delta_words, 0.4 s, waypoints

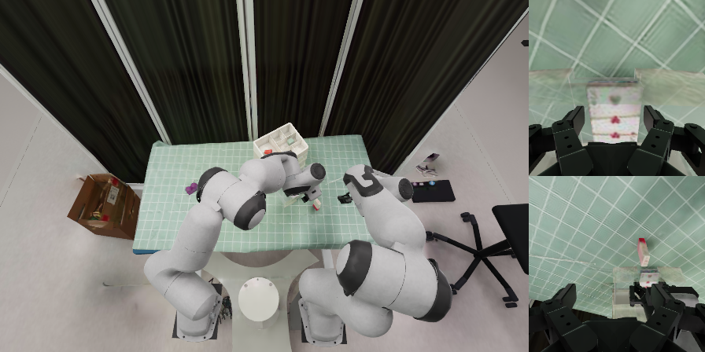R 359 1062 554, -28 87 41, -83 0 -56, 85. L 155 1235 659, -17 95 25, -83 0 -56, 66. Camera 1265, 0 86 51, 100 0 0

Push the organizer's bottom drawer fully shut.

R right 0 tipaway 0 open 1 L right 7 up 45 near 8 tipaway 0 close 1
